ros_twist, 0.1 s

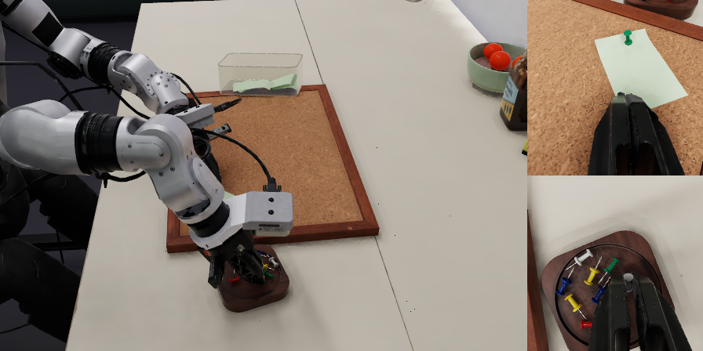R 405 -275 29, 48 -4 -88, -9 -100 0, 6. L 355 -87 22, 45 -74 -51, -86 -51 -2, 0. Camera 379 -729 571, 6 77 -64, 100 -8 -1

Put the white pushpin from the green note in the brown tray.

right_twist: {linear: {x: 0.002, y: 0.004, z: 0.013}, angular: {x: 0.03, y: -0.03, z: 0.00}}
right_gripper: {position: 0.004}
left_twist: {linear: {x: 0.000, y: 0.000, z: 0.000}, angular: {x: 0.00, y: 0.00, z: 0.00}}
left_gripper: {position: 0.000}
